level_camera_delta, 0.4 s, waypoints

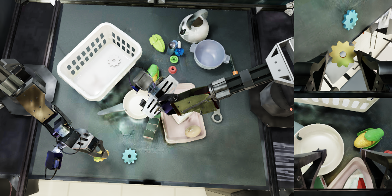R 11 788 279, -36 81 47, 61 -17 77, 64. L -154 774 60, 53 71 -46, 70 -67 -23, 52. Camera 848, 0 95 31, 100 0 0

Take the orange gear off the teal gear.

R500500500500500500500 L488498499467480507494
